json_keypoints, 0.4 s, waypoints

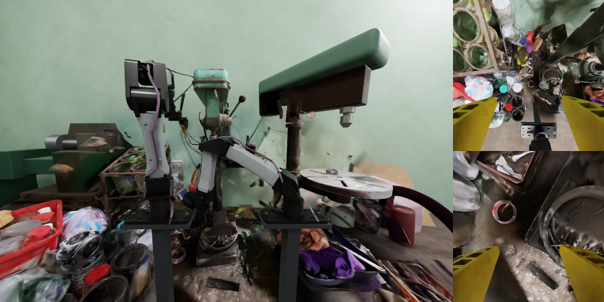R 215 149 156, 29 19 -94, 54 -84 -1, 90. L 276 272 680, 46 2 -89, 3 -100 -1, 94. Camera -416 2 655, 99 0 -12, 0 -100 0
{"right": {"points": [181.1, 126.0, 268.9, 185.7, 195.7, 156.8, 245.1, 102.7, 155.7]}, "left": {"points": [221.0, 269.0, 786.2, 277.8, 214.5, 679.0, 274.5, 328.8, 680.2]}}

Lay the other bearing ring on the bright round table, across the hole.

{"right": {"points": [180.2, 202.5, 139.0, 171.1, 275.3, 29.0, 254.3, 202.1, 29.6]}}
